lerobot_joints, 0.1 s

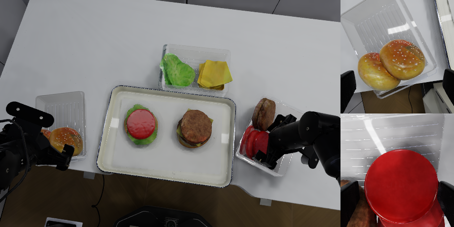R joints 10 101 -65 13 57 116, 319 -213 44, 2 18 -98, -91 42 5, 89. L joints 5 59 -49 1 63 17, 224 316 153, 37 10 -93, -18 -97 -17, 99. Camera 142 17 755, 30 5 -95, 15 -99 0
{"right_j1.pos": 9.6, "right_j2.pos": 100.8, "right_j3.pos": -65.2, "right_j4.pos": 13.1, "right_j5.pos": 57.3, "right_j6.pos": 115.7, "right_grip.pos": 89, "left_j1.pos": 5.3, "left_j2.pos": 59.1, "left_j3.pos": -49.4, "left_j4.pos": 0.7, "left_j5.pos": 63.3, "left_j6.pos": 16.6, "left_grip.pos": 100}

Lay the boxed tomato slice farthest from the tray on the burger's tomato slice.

{"right_j1.pos": 8.7, "right_j2.pos": 101.1, "right_j3.pos": -64.6, "right_j4.pos": 13.4, "right_j5.pos": 56.8, "right_j6.pos": 114.5, "right_grip.pos": 89, "left_j1.pos": 5.3, "left_j2.pos": 59.1, "left_j3.pos": -49.4, "left_j4.pos": 0.7, "left_j5.pos": 63.3, "left_j6.pos": 16.6, "left_grip.pos": 100}
